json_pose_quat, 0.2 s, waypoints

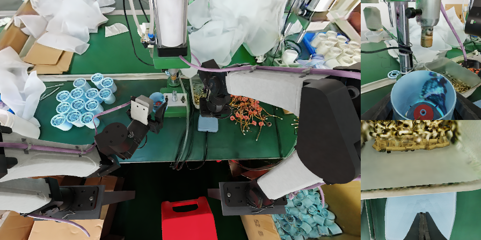R 292 -190 57, 8 -1 -100, 0 -100 1, 0. L 280 6 178, 88 -48 -6, -48 -88 2, 51. Camera 21 -61 604, 42 -2 -91, -2 -100 1
{"right": {"position": [0.292, -0.190, 0.057], "rotation": [0.005, 0.999, 0.000, 0.038], "gripper": 0.000}, "left": {"position": [0.280, 0.006, 0.178], "rotation": [0.177, 0.706, -0.171, 0.664], "gripper": 0.051}}

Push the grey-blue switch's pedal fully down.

{"left": {"position": [0.297, -0.008, 0.167], "rotation": [0.170, 0.720, -0.195, 0.643], "gripper": 0.040}}
